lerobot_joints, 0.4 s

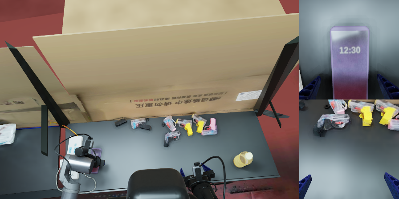R joints 49 -22 14 -142 -6 31 -88, 231 -220 102, 78 12 -61, 16 -99 0, 103. L joints -2 29 -3 -115 26 90 82, 308 291 24, 26 -3 -97, -12 -99 0, 84. Camera 55 -11 1365, 41 -2 -91, -6 -100 -1
{"right_j1.pos": 48.8, "right_j2.pos": -21.8, "right_j3.pos": 14.2, "right_j4.pos": -142.3, "right_j5.pos": -6.4, "right_j6.pos": 31.3, "right_j7.pos": -87.5, "right_grip.pos": 100, "left_j1.pos": -2.0, "left_j2.pos": 28.5, "left_j3.pos": -3.0, "left_j4.pos": -114.9, "left_j5.pos": 25.8, "left_j6.pos": 90.1, "left_j7.pos": 81.9, "left_grip.pos": 81}

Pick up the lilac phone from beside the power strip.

{"right_j1.pos": 48.8, "right_j2.pos": -21.8, "right_j3.pos": 14.2, "right_j4.pos": -142.3, "right_j5.pos": -6.4, "right_j6.pos": 31.3, "right_j7.pos": -87.5, "right_grip.pos": 100, "left_j1.pos": -1.9, "left_j2.pos": 29.5, "left_j3.pos": -4.9, "left_j4.pos": -112.8, "left_j5.pos": 26.1, "left_j6.pos": 87.0, "left_j7.pos": 81.1, "left_grip.pos": 41}
